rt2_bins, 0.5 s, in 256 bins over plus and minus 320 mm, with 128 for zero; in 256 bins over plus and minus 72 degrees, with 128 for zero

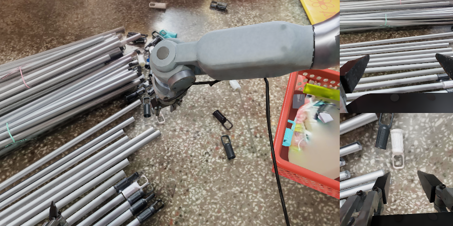R 510 -205 80, 18 -5 -98, -30 -95 -1, 47. L 422 209 232, 81 -12 -57, -14 -99 0, 101. Camera 198 28 707, 41 -33 -85, -64 -77 0

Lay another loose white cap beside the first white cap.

0 132 129 127 128 128 129 140 128 128 128 128 128 128 0
